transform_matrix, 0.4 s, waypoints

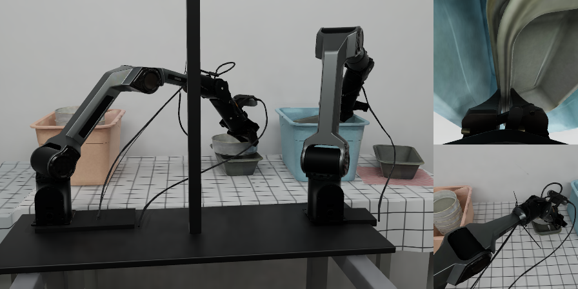R 442 -445 153, 54 9 -84, -2 100 10, 9. L 410 -173 104, 40 -51 -76, 77 64 -3, 35. Camera -1043 -22 414, 98 -3 -22, -3 -100 0
right matrix: -0.842 -0.016 0.539 0.442 0.040 0.995 0.091 -0.445 -0.538 0.098 -0.837 0.153; gripper: 0.009
left matrix: -0.504 0.767 0.397 0.410 0.574 0.641 -0.510 -0.173 -0.645 -0.029 -0.763 0.104; gripper: 0.035

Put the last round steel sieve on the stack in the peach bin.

right matrix: -0.842 -0.016 0.540 0.442 0.040 0.995 0.091 -0.445 -0.538 0.098 -0.837 0.153; gripper: 0.000
left matrix: -0.468 0.763 0.446 0.422 0.544 0.646 -0.535 -0.173 -0.696 -0.008 -0.718 0.129; gripper: 0.036
